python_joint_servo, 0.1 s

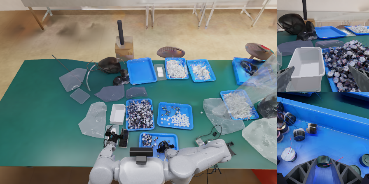R joints -21 -25 -52 -128 77 -16 -51, 260 -177 25, 61 17 -78, 27 -96 0, 18. L joints 139 -65 -91 -135 -20 9 8, 350 189 187, 95 -16 -26, -16 -99 2, 83. Camera -105 2 1368, 56 2 -83, 1 -100 -1
right.servo_j([-0.361, -0.429, -0.901, -2.242, 1.352, -0.283, -0.895])
right.gripper.move(0.018)
left.servo_j([2.422, -1.131, -1.587, -2.360, -0.351, 0.162, 0.134])
left.gripper.move(0.083)

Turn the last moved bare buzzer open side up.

right.servo_j([-0.157, -0.449, -0.780, -2.268, 1.840, 0.106, -0.848])
right.gripper.move(0.011)
